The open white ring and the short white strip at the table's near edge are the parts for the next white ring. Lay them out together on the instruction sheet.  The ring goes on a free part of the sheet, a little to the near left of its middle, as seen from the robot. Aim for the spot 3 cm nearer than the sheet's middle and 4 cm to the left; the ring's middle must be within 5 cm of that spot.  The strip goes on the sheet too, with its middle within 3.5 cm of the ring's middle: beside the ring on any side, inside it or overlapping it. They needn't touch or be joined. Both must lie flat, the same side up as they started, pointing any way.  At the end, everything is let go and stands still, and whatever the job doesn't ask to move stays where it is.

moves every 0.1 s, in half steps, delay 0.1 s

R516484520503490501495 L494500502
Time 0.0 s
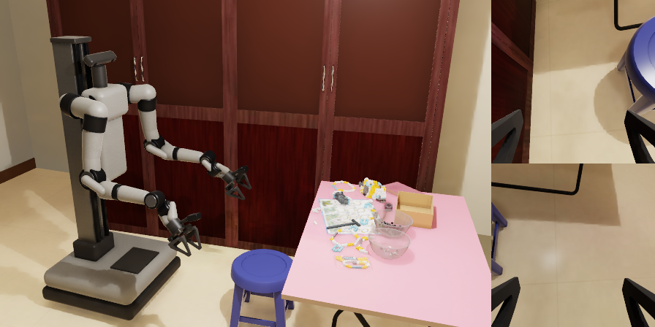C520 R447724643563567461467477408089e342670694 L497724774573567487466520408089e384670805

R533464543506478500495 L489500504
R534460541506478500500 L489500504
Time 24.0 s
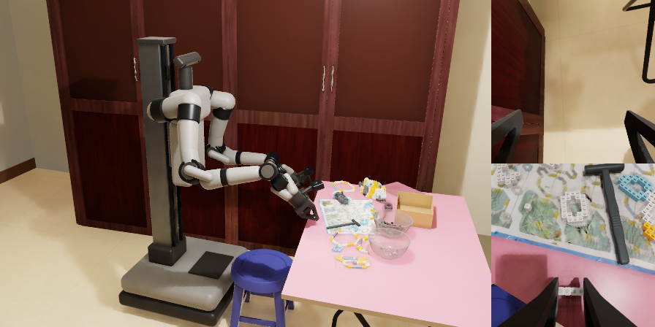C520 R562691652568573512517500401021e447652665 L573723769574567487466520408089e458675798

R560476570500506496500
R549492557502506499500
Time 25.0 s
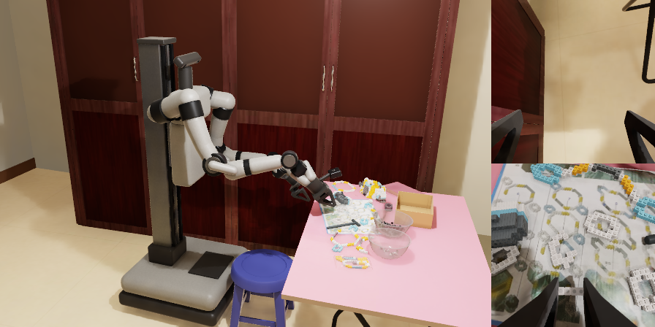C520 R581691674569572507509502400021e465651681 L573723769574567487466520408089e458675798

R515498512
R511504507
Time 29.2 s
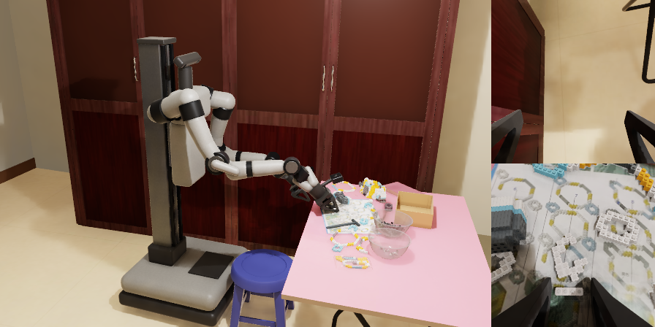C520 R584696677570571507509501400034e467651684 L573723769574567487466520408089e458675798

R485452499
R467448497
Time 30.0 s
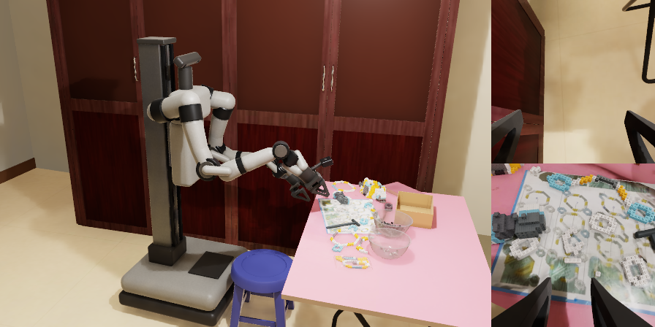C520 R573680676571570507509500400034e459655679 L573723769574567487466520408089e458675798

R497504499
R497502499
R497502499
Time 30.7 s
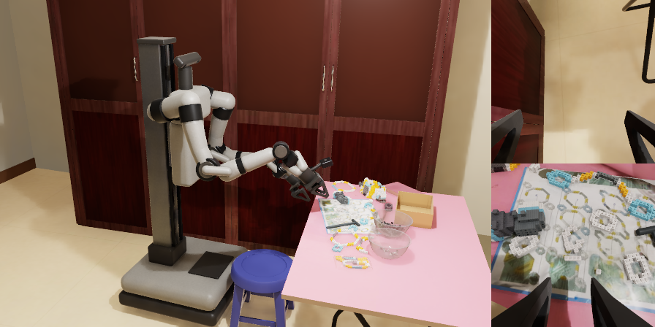C520 R573681676570571507509501400034e458655679 L573723769574567487466520408089e458675798

hold
hold
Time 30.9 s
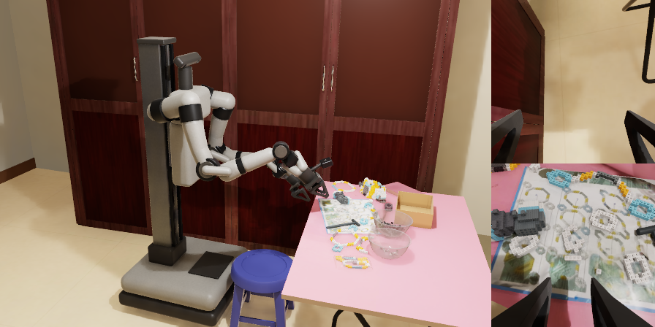C520 R573681676570571507509501400034e458655679 L573723769574567487466520408089e458675798

hold
hold
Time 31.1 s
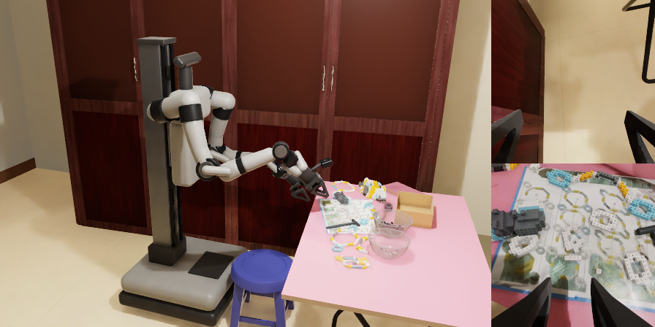C520 R573681676570571507509501400034e458655679 L573723769574567487466520408089e458675798

hold
hold
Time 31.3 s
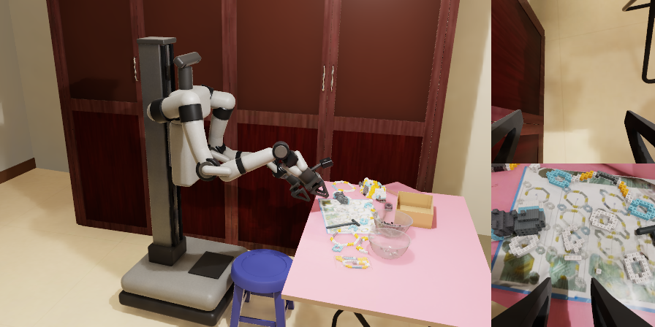C520 R573681676570571507509501400034e458655679 L573723769574567487466520408089e458675798

hold
hold
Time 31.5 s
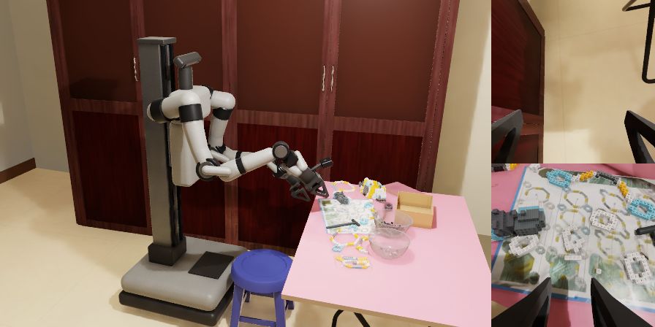C520 R573681676570571507509501400034e458655679 L573723769574567487466520408089e458675798

hold
hold
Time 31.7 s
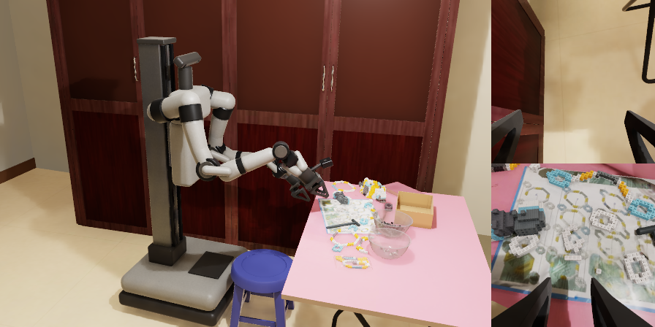C520 R573681676570571507509501400034e458655679 L573723769574567487466520408089e458675798

done
